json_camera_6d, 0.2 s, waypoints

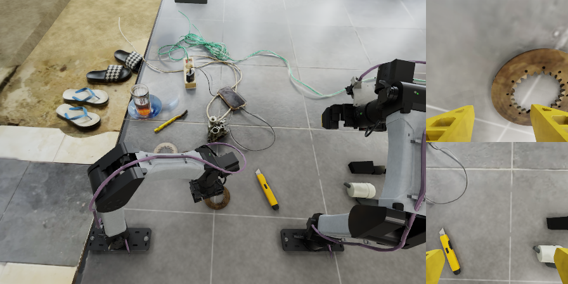R 383 -57 693, -1 9 100, 100 3 1, 94. L -22 190 850, -2 54 84, 94 -28 20, 48. Camera 861, 2 -53 -85
{"right": {"position": [0.383, -0.057, 0.693], "rotation": [0.026, -0.995, 0.092, 1.000, 0.027, 0.012], "gripper": 0.094}, "left": {"position": [-0.022, 0.190, 0.850], "rotation": [-0.338, -0.794, 0.504, 0.941, -0.277, 0.195], "gripper": 0.048}}

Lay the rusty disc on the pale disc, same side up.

{"right": {"position": [0.383, -0.057, 0.693], "rotation": [0.026, -0.995, 0.091, 1.000, 0.027, 0.012], "gripper": 0.094}, "left": {"position": [-0.023, 0.190, 0.849], "rotation": [-0.335, -0.794, 0.508, 0.942, -0.267, 0.203], "gripper": 0.047}}
